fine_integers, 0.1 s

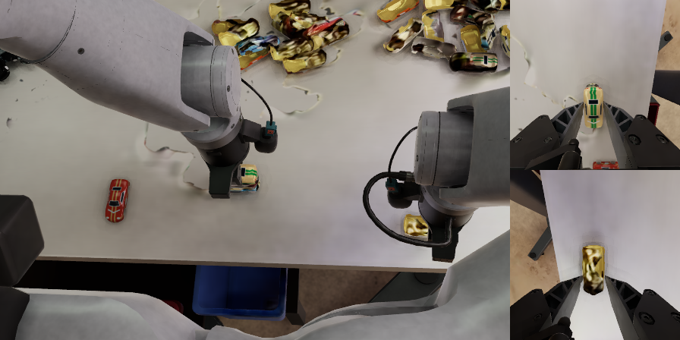R 264 -301 17, 0 -1 -100, 100 -10 1, 33. L 332 -11 49, 0 0 -100, -100 1 0, 29. Camera -3 -202 864, 38 18 -91, 7 -98 -16
26439,-30093,1688,23208,21051,-26,3260,33229,-1132,4892,22092,-22329,10,2928

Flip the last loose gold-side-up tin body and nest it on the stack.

26458,-30079,1696,23213,21047,-26,2668,33163,-1021,3697,22090,-22369,-24,2698
